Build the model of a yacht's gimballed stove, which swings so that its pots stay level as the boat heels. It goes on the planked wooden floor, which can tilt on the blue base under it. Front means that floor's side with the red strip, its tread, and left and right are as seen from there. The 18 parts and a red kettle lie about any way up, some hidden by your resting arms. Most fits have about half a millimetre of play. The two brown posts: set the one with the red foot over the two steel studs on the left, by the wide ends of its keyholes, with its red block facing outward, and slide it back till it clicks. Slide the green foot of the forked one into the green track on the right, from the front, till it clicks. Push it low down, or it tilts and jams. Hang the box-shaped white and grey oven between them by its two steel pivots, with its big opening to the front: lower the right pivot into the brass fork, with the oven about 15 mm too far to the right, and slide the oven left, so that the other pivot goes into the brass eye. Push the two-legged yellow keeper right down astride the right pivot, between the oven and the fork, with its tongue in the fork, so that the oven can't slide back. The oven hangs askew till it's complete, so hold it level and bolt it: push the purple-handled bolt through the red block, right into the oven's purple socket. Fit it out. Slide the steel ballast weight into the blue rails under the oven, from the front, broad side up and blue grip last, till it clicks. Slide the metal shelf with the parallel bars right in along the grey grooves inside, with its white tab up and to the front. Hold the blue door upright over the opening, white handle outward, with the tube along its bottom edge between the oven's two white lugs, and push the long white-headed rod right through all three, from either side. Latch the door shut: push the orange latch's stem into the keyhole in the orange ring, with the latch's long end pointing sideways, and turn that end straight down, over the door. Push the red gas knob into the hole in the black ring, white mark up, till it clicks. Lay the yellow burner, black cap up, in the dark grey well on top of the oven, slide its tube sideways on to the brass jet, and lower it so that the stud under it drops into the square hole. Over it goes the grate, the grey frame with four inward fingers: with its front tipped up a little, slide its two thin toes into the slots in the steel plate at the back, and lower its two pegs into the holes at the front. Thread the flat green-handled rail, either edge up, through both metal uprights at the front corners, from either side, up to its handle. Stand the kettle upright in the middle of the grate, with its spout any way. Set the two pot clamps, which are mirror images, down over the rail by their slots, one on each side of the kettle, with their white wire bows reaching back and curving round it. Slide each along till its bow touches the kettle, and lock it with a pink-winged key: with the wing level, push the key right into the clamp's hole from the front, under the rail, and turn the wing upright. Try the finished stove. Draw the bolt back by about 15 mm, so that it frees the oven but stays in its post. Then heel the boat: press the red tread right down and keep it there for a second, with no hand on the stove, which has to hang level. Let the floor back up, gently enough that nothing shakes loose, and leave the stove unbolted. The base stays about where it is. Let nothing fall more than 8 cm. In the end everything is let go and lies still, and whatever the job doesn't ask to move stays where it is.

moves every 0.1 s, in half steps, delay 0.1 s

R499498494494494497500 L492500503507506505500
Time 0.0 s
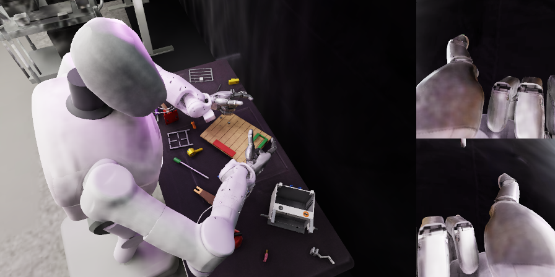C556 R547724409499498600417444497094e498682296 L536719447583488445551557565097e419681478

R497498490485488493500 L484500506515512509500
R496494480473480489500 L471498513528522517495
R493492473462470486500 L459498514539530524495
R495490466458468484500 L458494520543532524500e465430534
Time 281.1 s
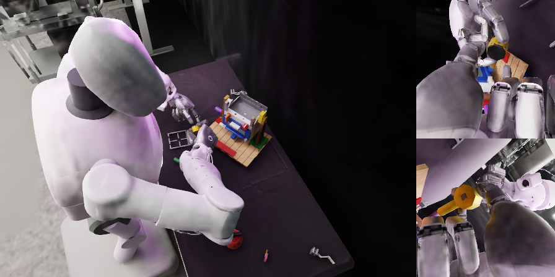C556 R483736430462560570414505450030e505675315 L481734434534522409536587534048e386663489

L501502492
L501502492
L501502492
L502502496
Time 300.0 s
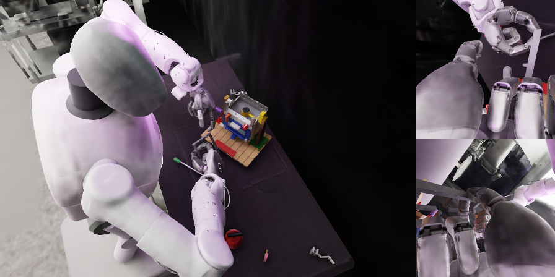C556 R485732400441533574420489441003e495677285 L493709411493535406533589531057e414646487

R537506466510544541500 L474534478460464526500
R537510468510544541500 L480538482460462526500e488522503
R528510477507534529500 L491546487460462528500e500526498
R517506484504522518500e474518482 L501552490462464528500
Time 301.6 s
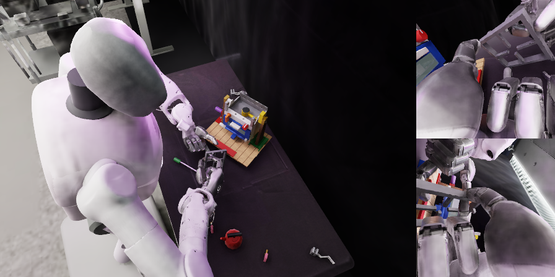C556 R495734393467509594411463472003e484684276 L503740404560475424485590458062e421675480

hold
hold
hold
L504498496
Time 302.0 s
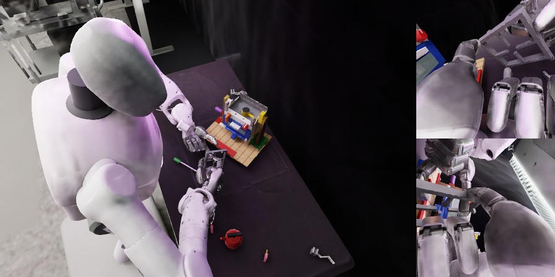C556 R495734393467509594411463473003e484684276 L503740404560475424485590458062e421675480

L507494491
L509494489
L507494491
L505496493
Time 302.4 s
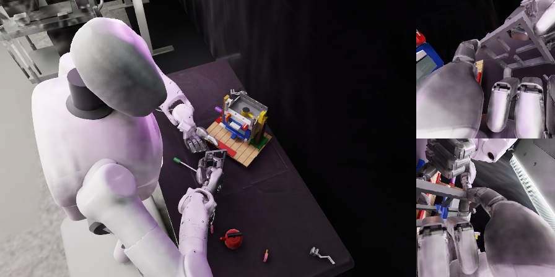C556 R495734393467509594411463473003e484684276 L504739402560475424485590458062e422675479

L507496493
L507496493
L506498495
L506498495
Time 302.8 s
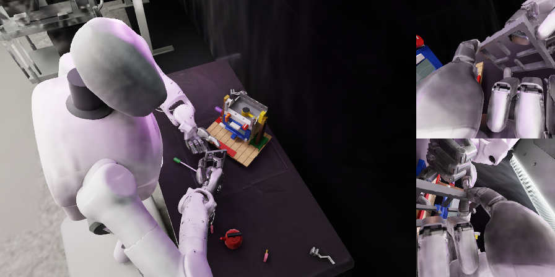C556 R495734393467509594411463473003e484684276 L505739400560475424485590458062e423675479

L506498495
L506498495502498500500
L506498495
L504498496
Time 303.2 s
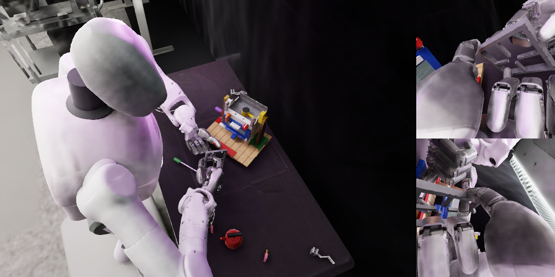C556 R495734393467509594411463473003e484684276 L506738399560475424485590459062e424676478

L504498496500500498493
L504498496500500498493
L504498496
L506498495
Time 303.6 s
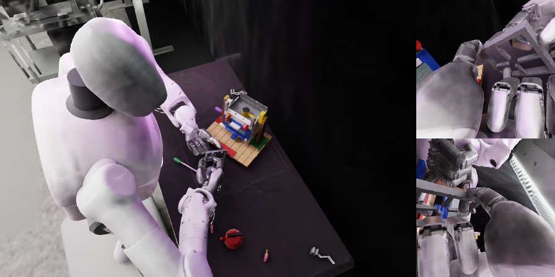C556 R495734393467509594411463472003e484684276 L507738398560475424486590459058e425676478

L506498495
L506498495
L504500498
hold
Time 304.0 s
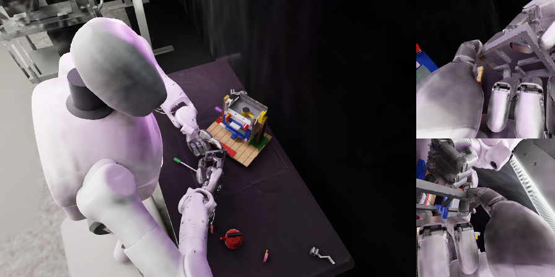C556 R495734393467509594411463472003e484684276 L508737397560475424486590459057e426676477

hold
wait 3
L500500500500500500479
L500500500500500500479
L500500500500500500492
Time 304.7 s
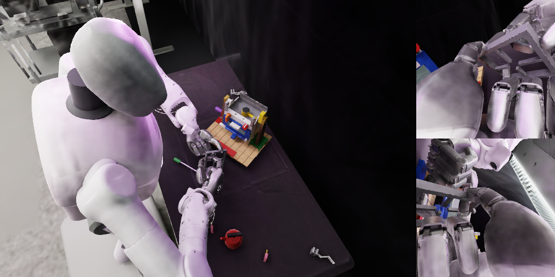C556 R495734393467509594411463472003e484684276 L508737397560475424486590459047e426676477

L500500500500500500492
L500500500500500500492
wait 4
R500500498500500500521
R502500498500500500521
R508498481500500500513
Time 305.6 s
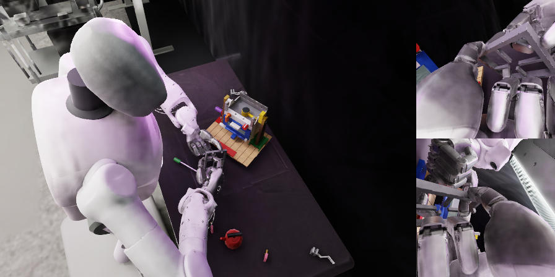C556 R495734392467509594411463473012e484684275 L508737397560475424486590459047e426676477

R513496465
R514496456
R516496456e477484470
R510498475e482494482
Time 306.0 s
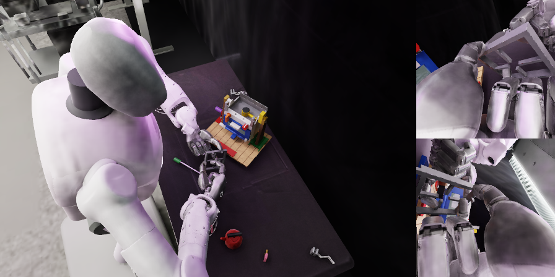C556 R498733385467509594411463472018e482681272 L508737397560475424486590459047e426676477

R501502492
hold
hold
L502480502504502500490
L505462506508504497490
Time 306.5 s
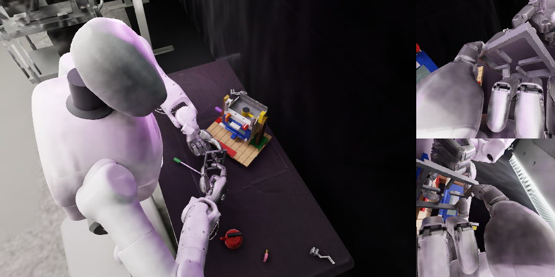C556 R498733383467509594411463473018e480680270 L508737397560475424486590459047e426675478

L509426513518510494490
L512400517525514494490
L516390521527514491490
L514390519525514490490
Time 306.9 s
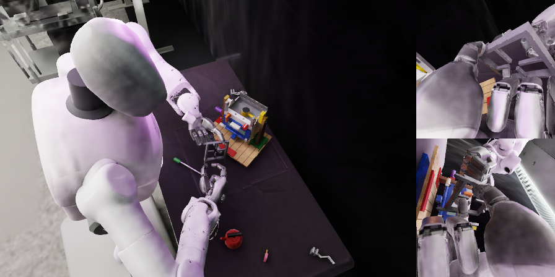C556 R498733383467509594411463473018e480680270 L510720400553485417486596474047e424663482

L516390519527514489490
L516390521529514491490
L518390524535518489490
L523394530543522486490
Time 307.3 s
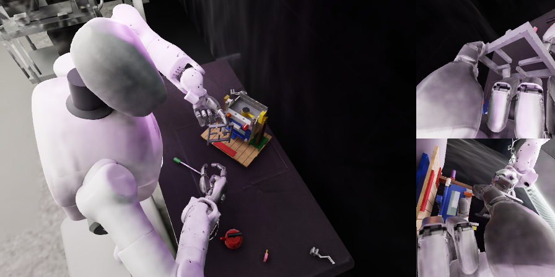C556 R498733383467509594411463473018e480680270 L513697404542500409492600496047e423646484

L527412534551526483490e514394475
L530428535555528483490e521356448
L530440535555530483490
L528450536555530483490
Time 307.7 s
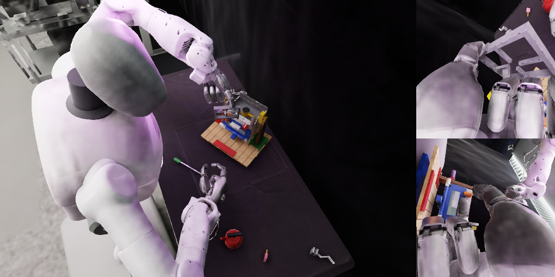C556 R498733383467509594411463473018e480680270 L519680411526530408506594533047e425623477

L527466534557530482490
L529474533557530482490
L527492534555530483490
L529506533555530483490
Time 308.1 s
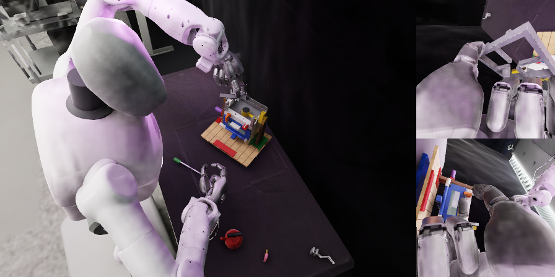C556 R498733383467509594411463473018e480680270 L525673419513564424529571564047e429604462

L527540534553528483490e531470431
L527568534553528483490e539478426
L523590530547526487490
L520602524539522490490
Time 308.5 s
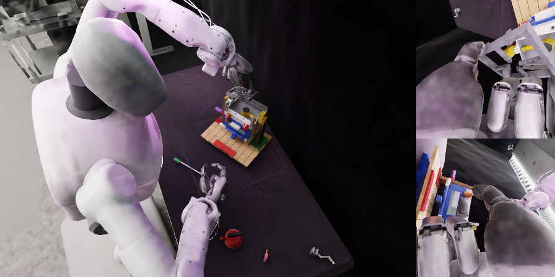C556 R498733383467509594411463473018e480680270 L531684426509587452551538577047e436600449

L516608521535518489490
L516608519533518489490
L507590509518510496490
L500572500
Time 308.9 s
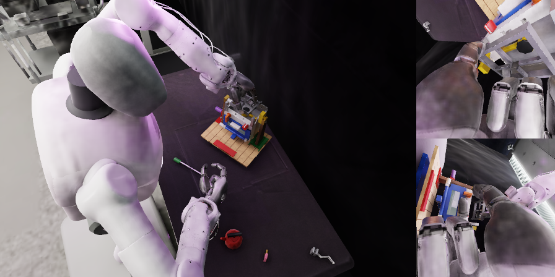C556 R498733383467509594411463473018e480680270 L534706430511596473563515576047e446607444

L500538500
L500510500e501510512
Le497504512
hold
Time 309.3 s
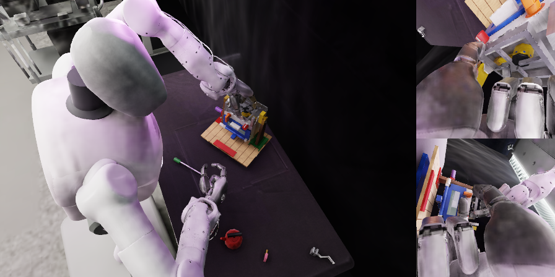C556 R498733383467509594411463473018e480680270 L534713430511596473563514576047e450612444

hold
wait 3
R509488507498498498505
R517474514494498499505
R533448531488496497512
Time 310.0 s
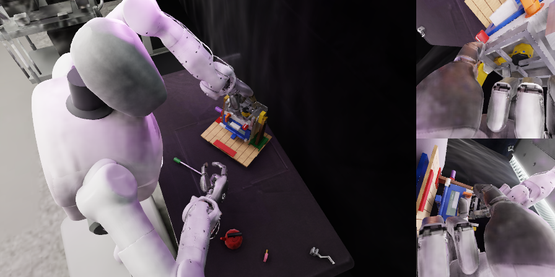C556 R499731384466510594411463472021e481679270 L534713430511596473563514576047e450612445

R544430542483492496510
R551424547483492494505
R553428547481492494500
R555432551481490494500
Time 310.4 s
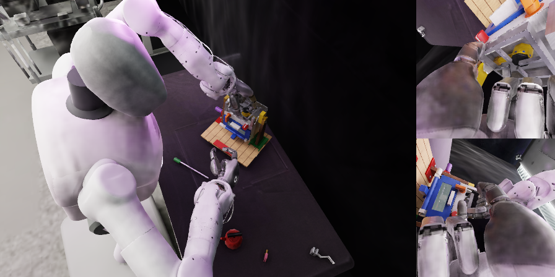C556 R509717393462523590412462472031e485674271 L534713430511596473563514576047e450612445

R558434555479490492500
R556440555479490492518
R553444553481490494518
R551446551482490496528
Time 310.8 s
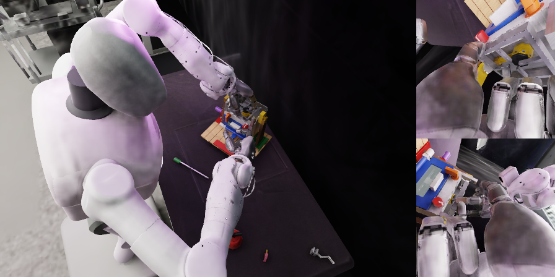C556 R521705404457539582412462472043e493670280 L534713430511596473563514576047e450612445

R551446551481492494520
R556448557481490494511
R558448561479488494500
R563456566477488492500
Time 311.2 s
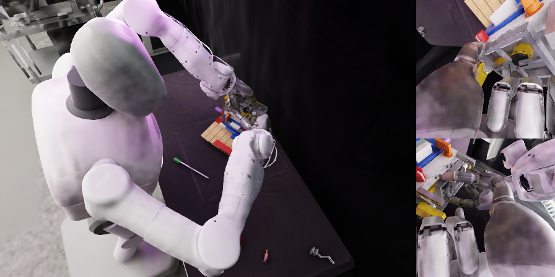C556 R533694415454552572412461471066e502666294 L534713430511596473563514576047e450612445

R565466568475488492500
R547478552481490494500e521450590
R530486537487494495500e510456563
R516492517494498499500
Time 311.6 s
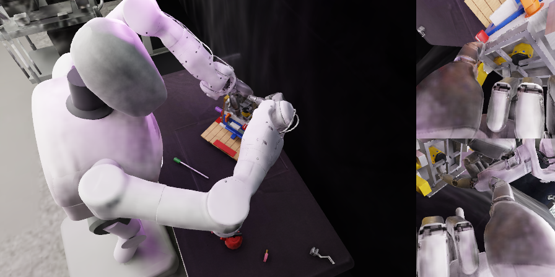C556 R545688427452564559413461471067e508658312 L534713430511596473563514576047e450612445

R501496506
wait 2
L500502500
L502506500
L502506502
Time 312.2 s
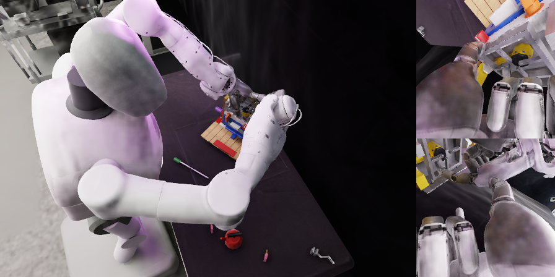C556 R546688428451565558413461471067e509655316 L534713431511596473563514576047e450613445

L500504500
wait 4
L500502498
L502502500
L502502504
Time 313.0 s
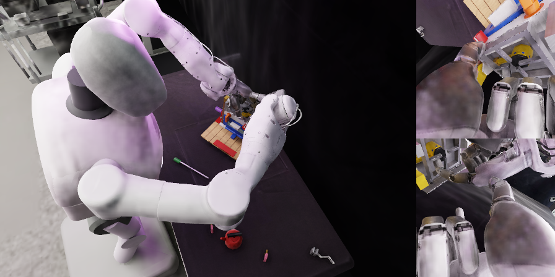C556 R546688428451565558413461471067e509655316 L534714431511596473563514576047e450613445

L505500506
L505500506
L505500506e499508514
L502502504e499508514
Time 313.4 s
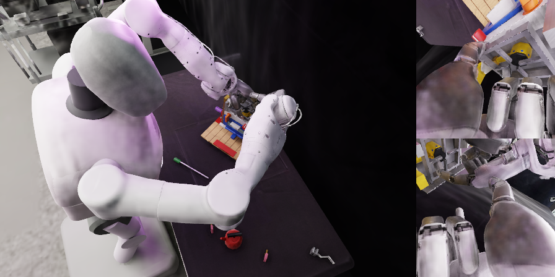C556 R546688428451565558413461471067e509655316 L535714431511596473563514576047e450614445

L503502506
L505500506
L505500506
L504500504
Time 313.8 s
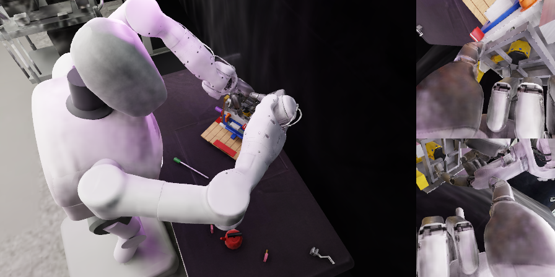C556 R546688428451565558413461471067e509655316 L536714432511596473563514576047e450615447

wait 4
L500500502
L500502502
L500504500504500498490
L498506500508500495490
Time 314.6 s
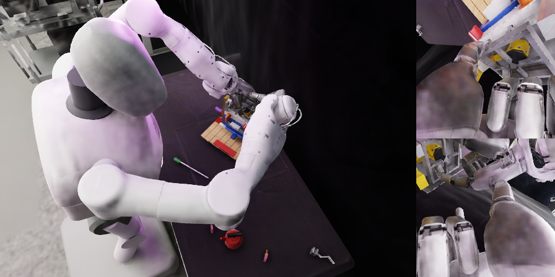C556 R546688428451565558413461471067e509655316 L536714433511596474563513576047e450615447

L498506498507500493490
L498506498505500493490
L498506500506500495490
L500506500508500495490
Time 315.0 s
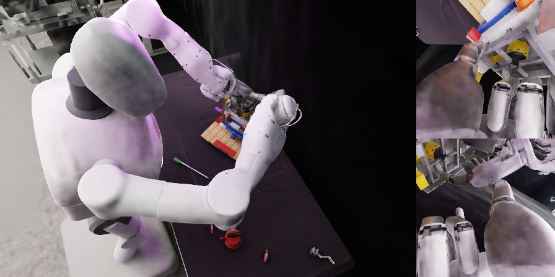C556 R546688428451565558413461471067e509655316 L536715433516596478564507577047e451615445

L500504500
hold
hold
hold
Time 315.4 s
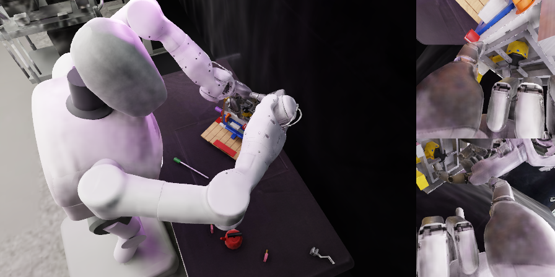C556 R546688428451565558413461471067e509655316 L536716433517597481564504577047e452615444

L498502502500500500521
L498502502500500500521
L495486507500500500513
L491468509
